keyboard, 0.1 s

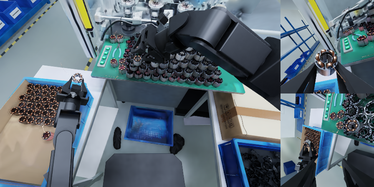R -3 302 330, -69 68 25, 71 70 8, 51. L -252 405 295, -4 -5 100, 86 51 6, 35. Base. Camera 717, 0 87 50, 100 0 0

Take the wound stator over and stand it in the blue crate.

R> d13 r3 s5 k1 q2 L> a12 f2 s7 q2 l2 x35
